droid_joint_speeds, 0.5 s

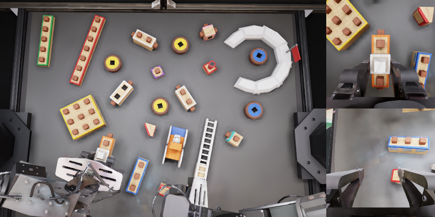R joints 25 12 29 -65 15 96, -153 -7 86, -4 71 -70, 96 -15 -21, 56. L joints -17 5 33 16 56 76, -32 155 61, 24 -2 -97, -25 -97 -4, 31. Camera 3 0 712, 14 0 -99, 0 -100 0

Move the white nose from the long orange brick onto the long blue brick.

[0.00, 0.00, 0.00, 0.00, 0.00, 0.00, 0.00, 0.06, 0.02, 0.16, 0.11, -0.31, 0.37, 1.00]
